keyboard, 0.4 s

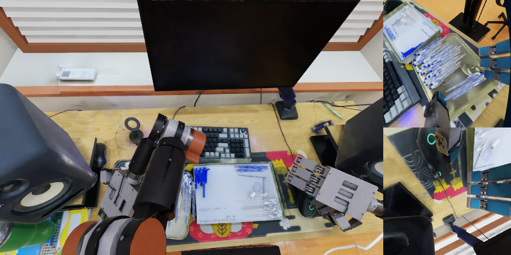R 416 637 136, 21 88 42, 53 26 -81, 42, tips -99 -61 139, -103 -117 138, -77 -133 135, -50 -149 131. L -145 647 102, 48 84 26, -2 31 -95, 114, tips -102 43 145, -146 188 137, -108 191 140, -76 202 138. Camera 722, 4 87 49, 100 -5 0

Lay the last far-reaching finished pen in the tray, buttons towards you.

L> f4 x1 index 1 -1 1
